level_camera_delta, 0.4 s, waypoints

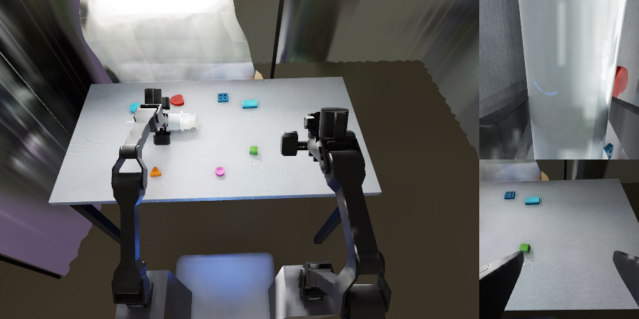R 199 628 474, -3 63 77, 100 1 3, 86. L -297 879 740, -2 80 60, -1 -60 80, 64. Camera 918, 0 84 54, 100 0 0

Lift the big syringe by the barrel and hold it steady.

L522482489501520500490
